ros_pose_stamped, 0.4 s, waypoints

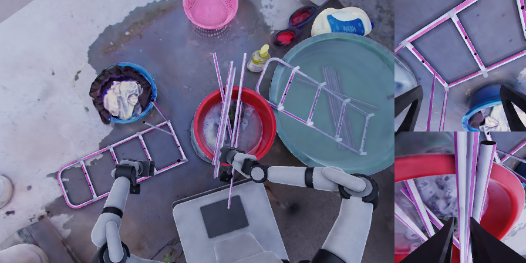R 380 -82 329, 39 17 -91, 46 82 35, 18. L 429 291 274, 9 -4 -99, 39 92 0, 89. Camera 385 43 1384, 10 -4 -99, -30 -95 0
right_pose: {position: {x: 0.3804, y: -0.0822, z: 0.3293}, orientation: {x: 0.269, y: 0.939, z: 0.137, w: 0.166}}
right_gripper: {position: 0.0175}
left_pose: {position: {x: 0.4289, y: 0.2911, z: 0.2739}, orientation: {x: 0.198, y: 0.979, z: -0.009, w: 0.050}}
left_gripper: {position: 0.0894}

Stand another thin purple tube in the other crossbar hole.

right_pose: {position: {x: 0.3791, y: -0.0822, z: 0.3096}, orientation: {x: 0.265, y: 0.941, z: 0.137, w: 0.162}}
right_gripper: {position: 0.0178}
left_pose: {position: {x: 0.4289, y: 0.2913, z: 0.2740}, orientation: {x: 0.197, y: 0.979, z: -0.009, w: 0.050}}
